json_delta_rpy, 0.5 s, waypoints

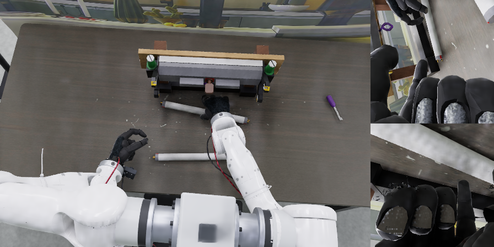R 462 -9 32, 7 50 -86, -99 13 -1, 35, tips -3 -132 205, 1 -174 197, 2 -128 109, 15 -127 98, 24 -125 89. L 295 196 142, 50 -86 9, 65 30 -70, 30, tips -16 139 192, -8 173 187, -18 123 105, -6 123 92, 0 126 80. Camera -41 48 1253, 34 1 -94, 7 -100 1

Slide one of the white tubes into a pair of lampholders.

{"right": {"position": {"x": -0.6, "y": 2.6, "z": -20.3}, "rotation": {"roll": 0.1, "pitch": 0.2, "yaw": 0.0}, "grip": 0.41, "thumb": {"thumb_x": 0.2, "thumb_y": -0.1, "thumb_z": 0.0}, "index": {"index_x": 0.1, "index_y": 0.2, "index_z": -0.1}, "ring": {"ring_x": -0.1, "ring_y": 0.0, "ring_z": -0.1}}, "left": {"position": {"x": 0.0, "y": 0.1, "z": 0.0}, "rotation": {"roll": 0.1, "pitch": 0.0, "yaw": 0.0}, "grip": 0.36, "thumb": {"thumb_x": 0.3, "thumb_y": -0.3, "thumb_z": 0.1}, "index": {"index_x": 0.2, "index_y": -0.4, "index_z": -0.2}, "ring": {"ring_x": 0.1, "ring_y": 0.0, "ring_z": 0.2}}}
